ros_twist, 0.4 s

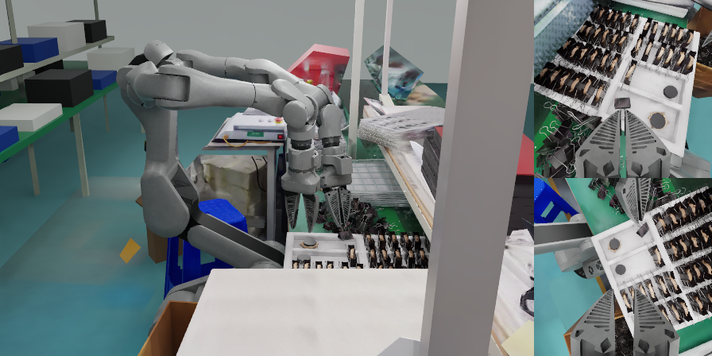R 484 -347 158, 2 8 -100, 93 -38 -1, 43. L 600 -169 90, 16 -34 -93, -91 -41 -1, 8. Camera 527 -1768 816, -9 93 -34, 99 10 0

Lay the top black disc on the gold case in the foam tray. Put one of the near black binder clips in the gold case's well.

right_twist: {linear: {x: 0.004, y: 0.001, z: 0.006}, angular: {x: 0.00, y: -0.01, z: 0.00}}
right_gripper: {position: 0.043}
left_twist: {linear: {x: 0.001, y: -0.004, z: -0.040}, angular: {x: 0.00, y: 0.00, z: 0.00}}
left_gripper: {position: 0.000}
